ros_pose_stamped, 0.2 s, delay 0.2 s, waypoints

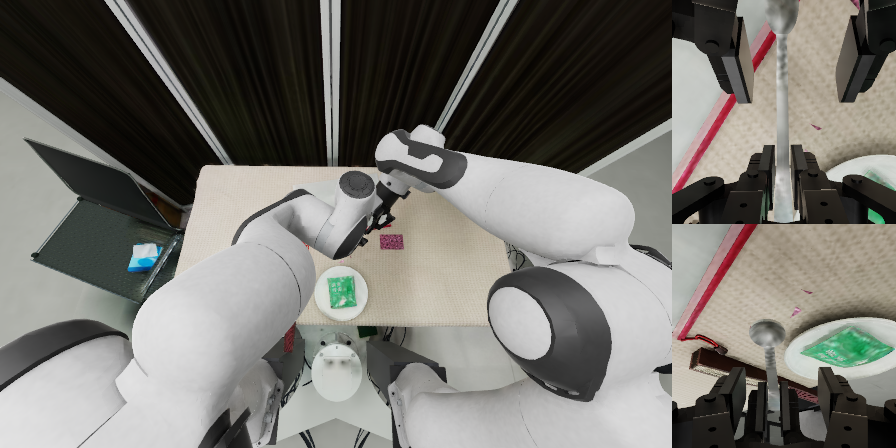R 474 -70 139, -51 46 -73, -69 -73 2, 42. L 435 -25 130, 0 0 -100, -69 -73 0, 10. Camera 197 10 866, 36 1 -93, 3 -100 0
right_pose: {position: {x: 0.4735, y: -0.0697, z: 0.1394}, orientation: {x: -0.862, y: 0.346, z: 0.347, w: 0.130}}
right_gripper: {position: 0.0422}
left_pose: {position: {x: 0.4354, y: -0.0246, z: 0.1301}, orientation: {x: -0.929, y: 0.370, z: 0.001, w: 0.001}}
left_gripper: {position: 0.0102}

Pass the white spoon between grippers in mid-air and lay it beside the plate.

right_pose: {position: {x: 0.4756, y: -0.0635, z: 0.1284}, orientation: {x: -0.857, y: 0.358, z: 0.342, w: 0.141}}
right_gripper: {position: 0.0423}
left_pose: {position: {x: 0.4354, y: -0.0246, z: 0.1302}, orientation: {x: -0.928, y: 0.372, z: 0.004, w: 0.002}}
left_gripper: {position: 0.0000}
